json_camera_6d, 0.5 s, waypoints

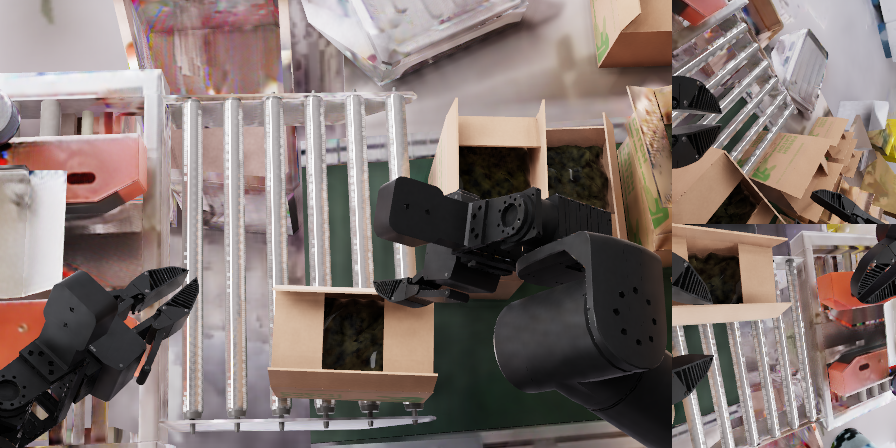R 56 37 977, -52 15 84, 13 -96 26, 45. L -157 64 973, 54 -42 73, 74 64 -18, 10. Camera 1331, 0 -27 -96
{"right": {"position": [0.056, 0.037, 0.977], "rotation": [-0.842, -0.243, -0.481, 0.130, -0.958, 0.257], "gripper": 0.045}, "left": {"position": [-0.157, 0.064, 0.973], "rotation": [0.398, -0.641, -0.657, 0.745, 0.644, -0.177], "gripper": 0.010}}

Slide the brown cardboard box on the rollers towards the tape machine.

{"right": {"position": [0.034, 0.049, 0.979], "rotation": [-0.866, -0.167, -0.471, 0.036, -0.961, 0.274], "gripper": 0.039}, "left": {"position": [-0.147, 0.082, 0.976], "rotation": [0.438, -0.636, -0.635, 0.705, 0.681, -0.196], "gripper": 0.000}}
